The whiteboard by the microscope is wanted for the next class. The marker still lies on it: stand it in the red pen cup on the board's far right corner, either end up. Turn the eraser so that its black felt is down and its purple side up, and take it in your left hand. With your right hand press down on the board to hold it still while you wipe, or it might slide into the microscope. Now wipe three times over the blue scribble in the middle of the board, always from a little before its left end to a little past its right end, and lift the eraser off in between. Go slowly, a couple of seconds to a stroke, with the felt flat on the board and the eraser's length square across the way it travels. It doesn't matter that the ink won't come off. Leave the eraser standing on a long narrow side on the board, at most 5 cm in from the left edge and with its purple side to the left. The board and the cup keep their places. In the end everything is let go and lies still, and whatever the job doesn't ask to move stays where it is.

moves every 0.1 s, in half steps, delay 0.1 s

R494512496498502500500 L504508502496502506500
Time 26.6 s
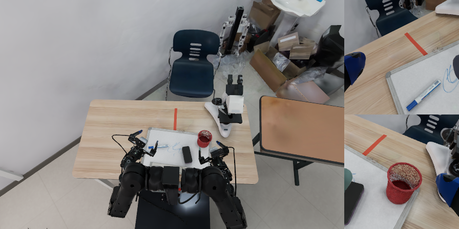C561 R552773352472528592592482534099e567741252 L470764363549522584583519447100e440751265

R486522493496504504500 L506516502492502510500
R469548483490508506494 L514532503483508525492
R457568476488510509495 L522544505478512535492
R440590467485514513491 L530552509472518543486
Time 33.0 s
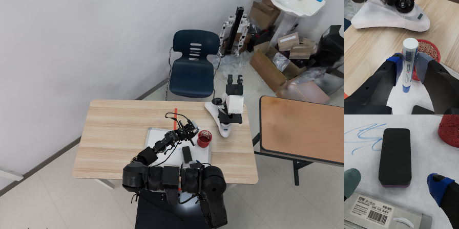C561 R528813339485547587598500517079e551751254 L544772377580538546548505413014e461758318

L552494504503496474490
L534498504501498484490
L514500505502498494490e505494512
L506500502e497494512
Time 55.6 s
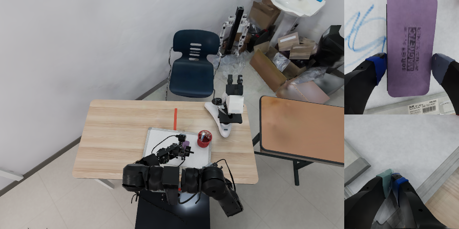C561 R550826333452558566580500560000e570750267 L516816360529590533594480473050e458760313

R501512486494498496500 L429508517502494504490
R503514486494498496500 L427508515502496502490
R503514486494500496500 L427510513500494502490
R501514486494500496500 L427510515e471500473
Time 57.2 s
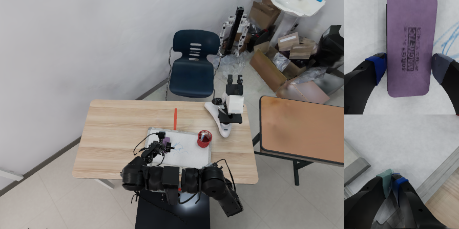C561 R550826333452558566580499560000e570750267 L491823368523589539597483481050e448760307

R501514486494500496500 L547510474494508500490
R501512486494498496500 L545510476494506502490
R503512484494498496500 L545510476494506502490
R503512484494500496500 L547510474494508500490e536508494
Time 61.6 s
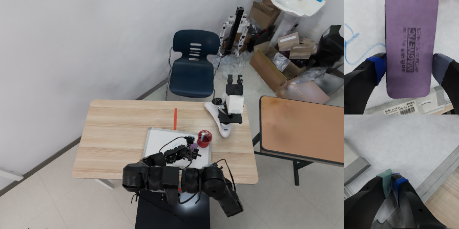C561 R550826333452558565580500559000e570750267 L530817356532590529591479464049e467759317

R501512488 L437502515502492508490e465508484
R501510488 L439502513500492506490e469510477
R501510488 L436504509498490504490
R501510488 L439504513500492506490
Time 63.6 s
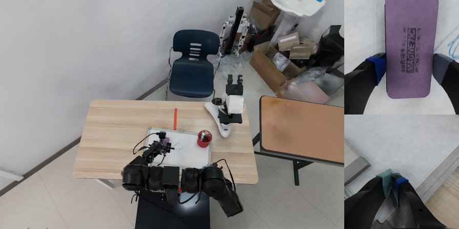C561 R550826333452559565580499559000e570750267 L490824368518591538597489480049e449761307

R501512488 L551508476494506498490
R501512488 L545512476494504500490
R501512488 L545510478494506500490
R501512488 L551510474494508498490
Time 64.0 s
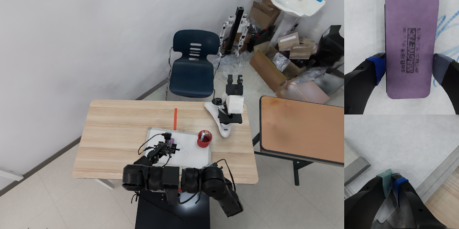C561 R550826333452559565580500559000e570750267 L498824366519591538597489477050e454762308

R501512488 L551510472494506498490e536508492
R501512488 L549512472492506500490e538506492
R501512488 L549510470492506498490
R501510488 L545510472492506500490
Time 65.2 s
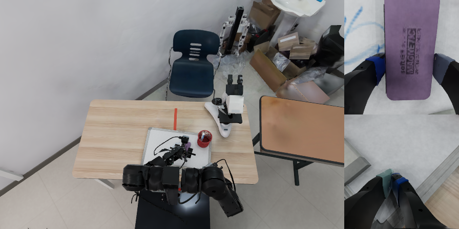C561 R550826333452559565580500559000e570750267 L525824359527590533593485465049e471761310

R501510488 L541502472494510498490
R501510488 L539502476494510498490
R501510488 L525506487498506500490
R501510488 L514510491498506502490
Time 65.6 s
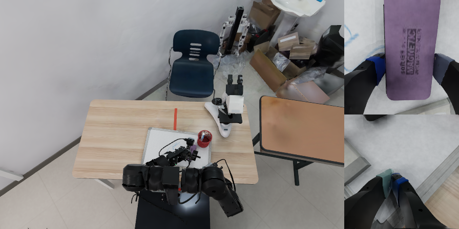C561 R550826333452559565580499559000e570750267 L533824355531591528590481461049e473760313

R501510488 L500488496
R501510488 L490464498500502504490
R501510488 L492456500
R501510488 L494460506502498500490e486504495
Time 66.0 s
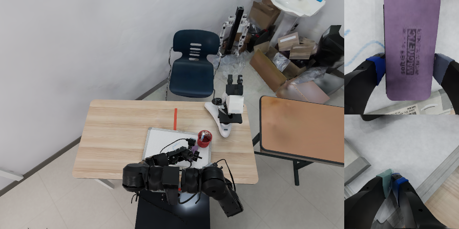C561 R550826333452559565580499559000e570750267 L533820354531591527590481461049e471758317

R501510488 L498480504e498506490
R501510488 L502496500
R501510488 L498508494
R501510486 L498510496
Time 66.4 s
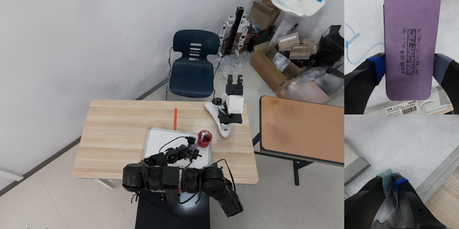C561 R550826333452559565580499559000e570750267 L533817355530591528590482461049e470759317

R501510488 L500500500
R501510488 L500500500
R501510488
R501510488
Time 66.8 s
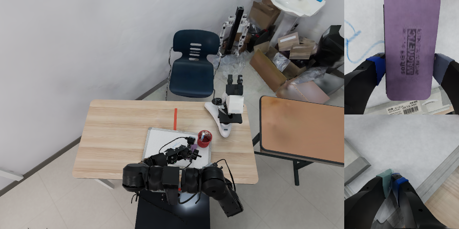C561 R550826333452559565580499559000e570750267 L532818355530591528590482461049e470759316

R499510486
R501510488
R501510488
R501510488
R501510488
R501510488
R499510488
R501512488
R501500488 L488496499506504496490
R501488488 L476494497510508492490
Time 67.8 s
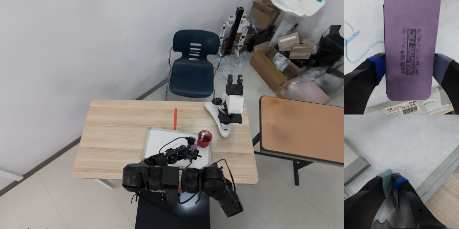C561 R550826332453559565580499559000e570750266 L533817355532590529590481460049e467759315

R488466495492500506500 L452490492519516485490
R476446509493502514500 L435484489525522481490
R454426536487504529515 L413476482533530472490e369496438
R436418549480504539515e519492511 L403468480540536466490e361476428
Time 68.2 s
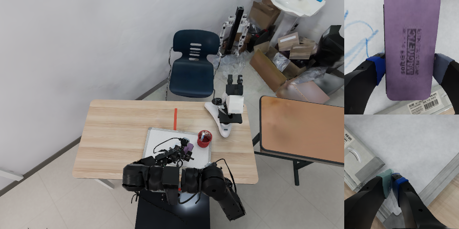C561 R546820330448564556581514557004e571748264 L521813354550578538578478442049e450759310

R421420560478504545525e519504531 L399474479537530470490
R413430562474502545515 L413476480531528475490
R403430563470502551522 L437482485523522481490
R401426569471506555516 L451488488517516485490
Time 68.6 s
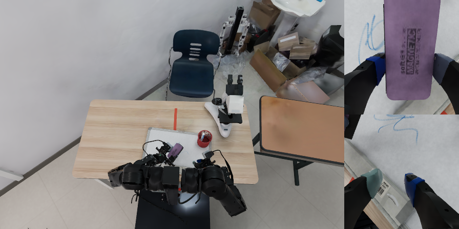C561 R531807340431557545572553545036e572750270 L504808351571556542561481423049e431753301

R417436562476506545521e495524558 L470496493510508494490
R432448551482504537514e492520550 L482504497
R455466532487502525507 L496500498
R471474527493504516500
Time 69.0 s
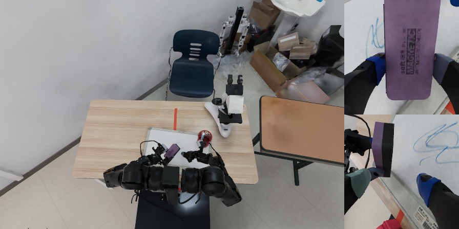C561 R517798349419544539557576532056e571754278 L501807350574552542558482420049e427750300

R485484517496502510500
R493488512
R496492508
R496490508
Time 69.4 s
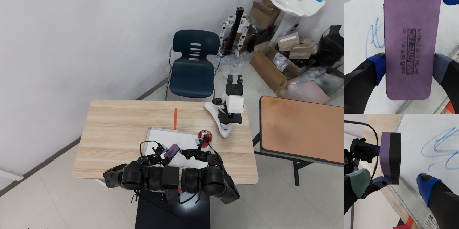C561 R515797351418542538554579529056e569755280 L501807350574552542558482420049e427750300

R496490508
R496490508
R498492506
R498494504
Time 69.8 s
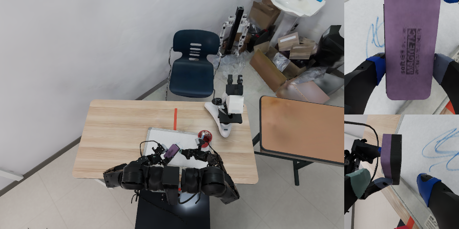C561 R515796351418542539554579529056e569755281 L500807350574552542558482420049e427750299

R498496504
hold
hold
hold
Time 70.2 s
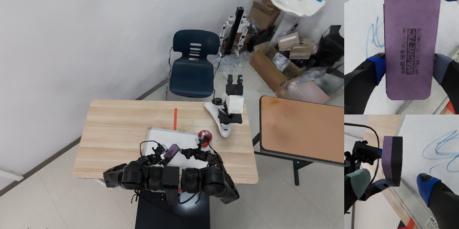C561 R515796351418541539554579530056e569755281 L500807350574552542558482420049e427750299

hold
R490504504
R478508507
R463514514496502502500
R455520518494502504500
R457518518
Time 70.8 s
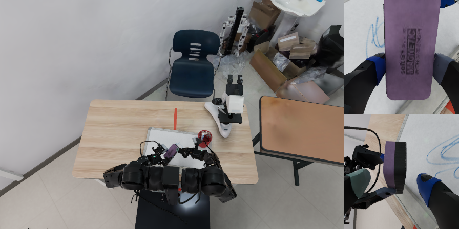C561 R508798354417539539552581528056e565758283 L500807350574552542558482420049e427750299

R465518516496500502500e459518518
R478514511e466512510
R490506508
R502502506502502498460
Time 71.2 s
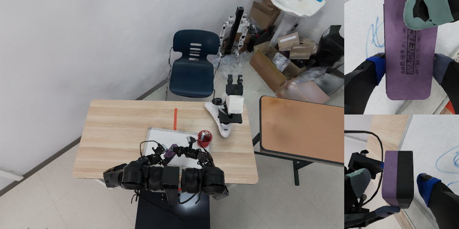C561 R502800356416539538550582527056e559760286 L500807350574552542558482420049e427750299

R504502502500500498460
R504502502500500500460
R502500500500500500475
R500496500502500500476
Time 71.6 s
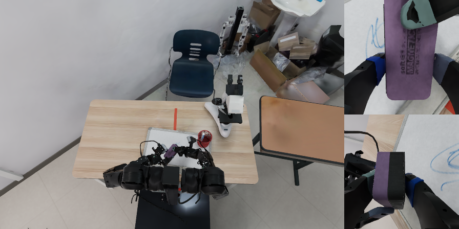C561 R503801356417541539552581527026e559760286 L501807350575552542557482420049e427750299

R500498498500500500476
hold
L500502500500500500539
L498502500500500500539
L498502500500500500532
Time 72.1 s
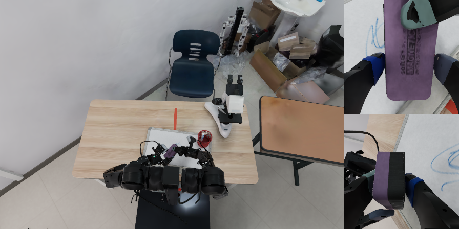C561 R503801356417540539552581527026e559760286 L501807350575551542557482420074e427750299

L500502500500500500512
hold
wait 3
R498500504494502500490 L496498504506494504500
R494500508490504498490 L492494508512486509500
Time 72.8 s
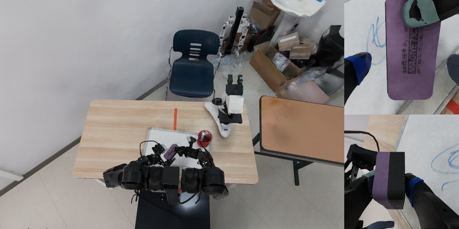C561 R503801356417541538552582525026e558761286 L499808351573552544559485421086e427750298

R487496517480510495490 L486490511523472517500
R481492525470514493490 L483484515535464524500
R475488529470512493490 L481486513537466528500
R473488527470510495490e465508532 L485486513537468528500
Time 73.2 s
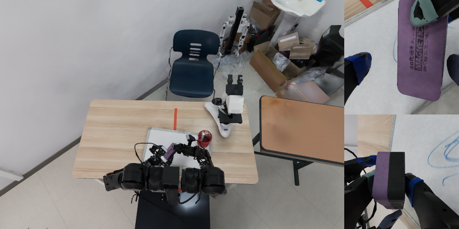C561 R501802360424553536558581502026e555761289 L494805355550549571575515436086e429752294

R475490529468512493490e466506538 L483488513542476534500
R475490531466514494490 L484490511544480540500e543528468
R478492533468512491490 L479496513542484542500e552528450
R475496527470510491490 L476498511538488540500
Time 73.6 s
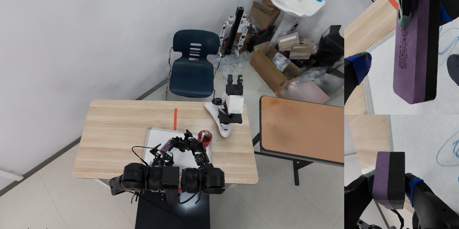C561 R497800365429565529560576476026e550762296 L492801358529532590572554457086e436757289

R481498517478506495490 L476502509525490531500
R488498511486502497490 L484506505513492517500e531508469
R496502504494500496490 L492502502506496508500
R496500502 L494504500
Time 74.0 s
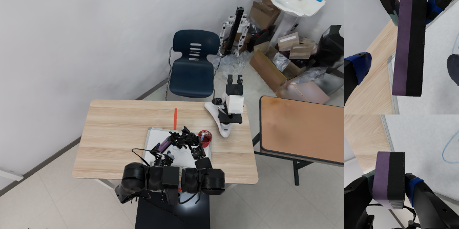C561 R494800368432569523561572466026e547761302 L488801360520523595564571470086e443760283

R496502498
hold
hold
L502498502498502500500
L504496506496504502500
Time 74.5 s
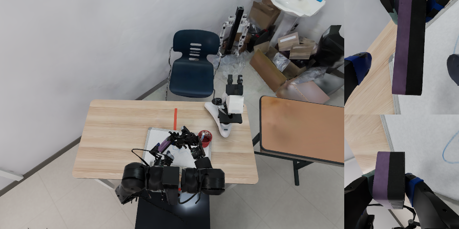C561 R494800368432569523561571466026e547761302 L489802359521524595563571468086e443760282

L504492508
L502492510498504502500e513500481
L502494508498504502460e513500479
L498496502500498498460
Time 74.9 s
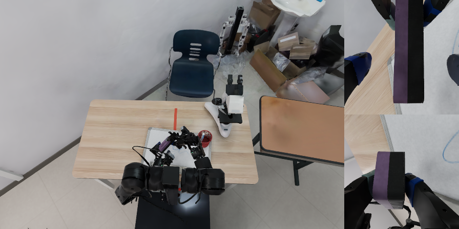C561 R494800368432570523562571466026e547761303 L488801361522527594561572466073e443760281

L504496498500500498460
L502496500500500498460
L502496500500500498460
L502498500500500500474
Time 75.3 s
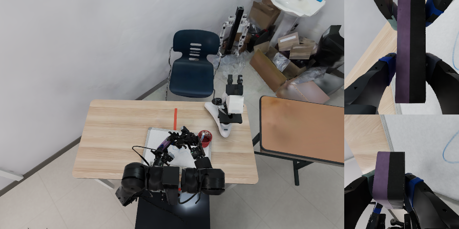C561 R494800368432570523562571466026e547761303 L489801361523526594561571465026e444760280

L502498500500500500474
L502498500500500498475
R500500500500500500528
R500500500500500500528
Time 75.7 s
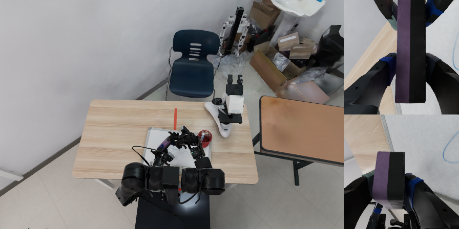C561 R494800368432570523562571466031e547761303 L489801361523527594561571465026e444760280

R500500500500500500522
hold
hold
hold
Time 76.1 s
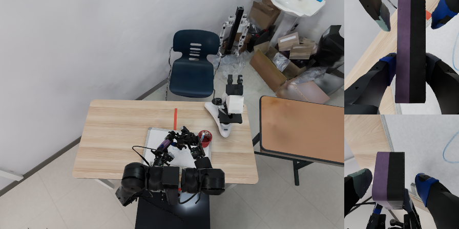C561 R494800368432570523562571466052e547761302 L489801361523526594561571465026e444760280

hold
R508492498
R516484495
R534470490504498498500 L498500500
R547464484508498496500 L496500500e519502479
R561458477522492491500 L484504503492492492490e521500473
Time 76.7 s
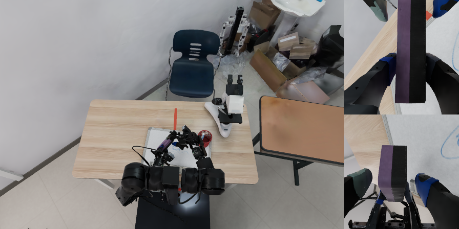C561 R499795366433570523564571469052e552761300 L489801361524526593561571465026e445760279

R569454471533488486500 L470508505483484483490
R569460467543484480500 L458508510477478475490
R564466465549480476500 L450510510473476471490
R566470465553478474500 L441512513466472466490
